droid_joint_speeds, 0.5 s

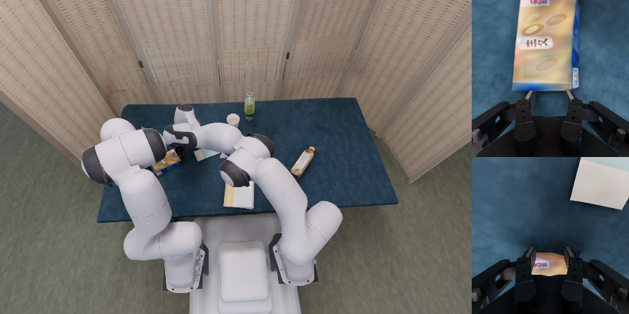R joints 40 57 3 -71 22 129 41, 529 304 28, -17 28 -94, -85 -52 0, 44. L joints 4 22 25 -136 -55 145 89, 434 457 26, 18 -28 -94, -85 -53 0, 44. Camera -169 -1 1174, 50 -1 -87, -5 -100 -2

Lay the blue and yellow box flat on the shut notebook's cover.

[-0.02, -0.21, 0.00, -0.19, 0.01, -0.02, -0.01, 0.49, -0.09, -0.24, 0.08, -0.13, 0.22, -0.01, -0.21, 0.48]
